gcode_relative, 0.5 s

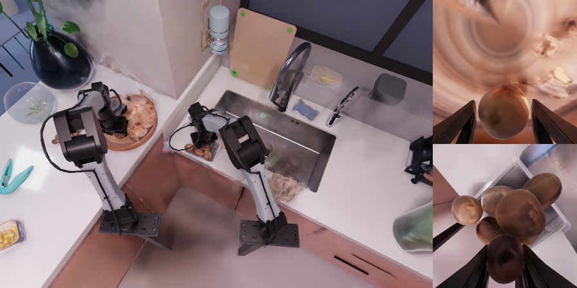R 371 29 93, 7 14 -99, 50 -86 -8, 35. L 352 376 177, 0 0 -100, -5 -100 0, 58. Camera -141 -50 1094, 46 1 -89, 7 -100 2

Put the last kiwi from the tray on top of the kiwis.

T1 G91 G1 X0.1 Y-0.2 Z0.2 A-0.2 B0.2 C-0.1 S32.1
T2 G91 G1 X0.1 Y0.0 Z-0.8 A-0.1 B0.2 C-0.3 S59.3
